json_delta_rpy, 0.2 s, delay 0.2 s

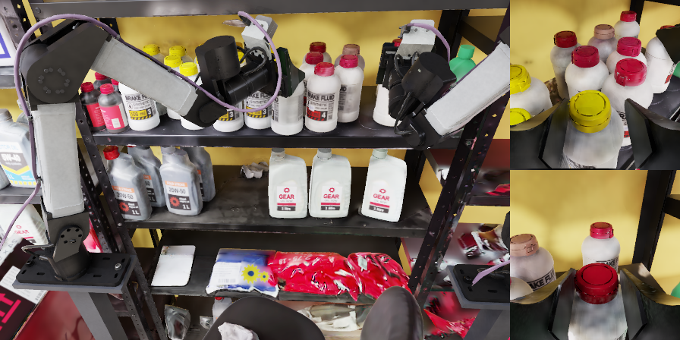R 416 -255 152, 93 -17 32, -18 -98 0, 48. L 369 -3 150, 74 -66 14, -66 -75 -1, 60. Camera -411 2 450, 80 9 -59, 8 -100 -4

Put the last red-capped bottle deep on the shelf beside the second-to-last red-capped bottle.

{"right": {"position": {"x": 4.8, "y": -4.3, "z": -0.4}, "rotation": {"roll": 0.3, "pitch": -0.1, "yaw": -1.3}, "grip": 0.35}}
